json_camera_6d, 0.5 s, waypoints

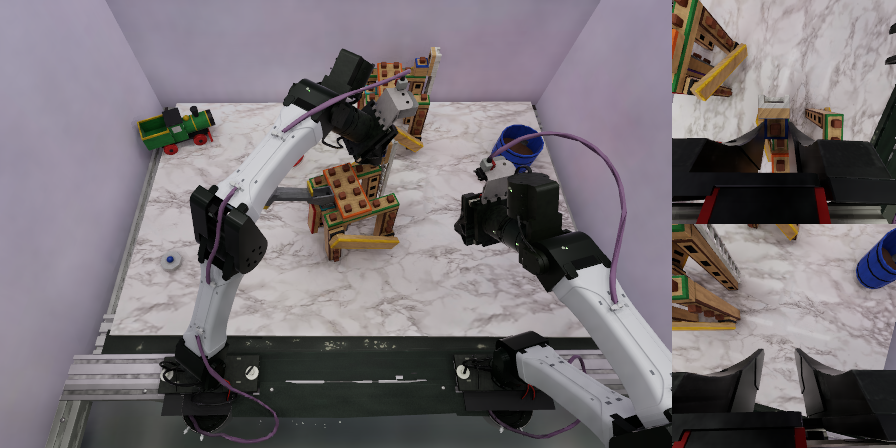R 274 -4 773, -22 -34 92, 96 -24 14, 49. L 84 -151 808, 66 14 74, 32 84 -44, 31. Camera 848, 0 -48 -88
{"right": {"position": [0.274, -0.004, 0.773], "rotation": [-0.171, -0.912, -0.374, 0.961, -0.238, 0.139], "gripper": 0.049}, "left": {"position": [0.084, -0.151, 0.808], "rotation": [0.681, -0.523, -0.512, 0.316, 0.841, -0.439], "gripper": 0.031}}

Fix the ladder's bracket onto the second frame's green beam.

{"right": {"position": [0.274, -0.004, 0.773], "rotation": [-0.171, -0.912, -0.374, 0.961, -0.238, 0.139], "gripper": 0.050}, "left": {"position": [0.083, -0.151, 0.802], "rotation": [0.680, -0.521, -0.516, 0.312, 0.842, -0.440], "gripper": 0.000}}
